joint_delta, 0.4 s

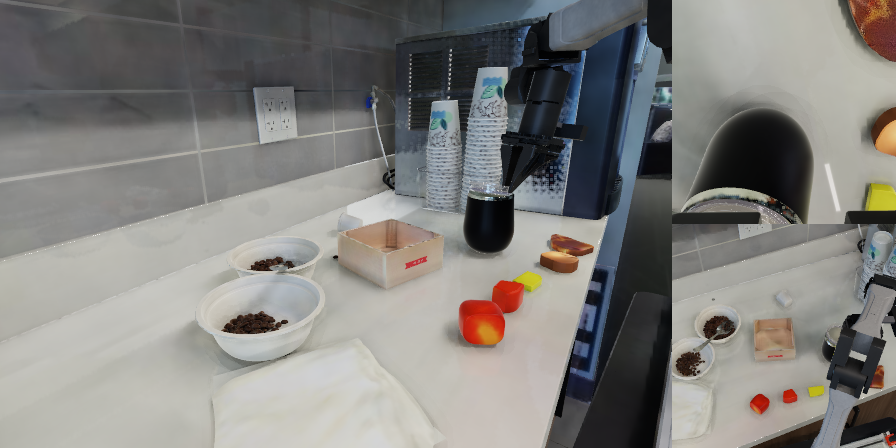R joints -40 121 110 -81 -12 58, 333 -189 130, 11 17 -98, -99 15 -8, 8. Camera 103 481 280, 66 -68 -31, -72 -69 -4

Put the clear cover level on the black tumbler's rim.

R495498484515500496492
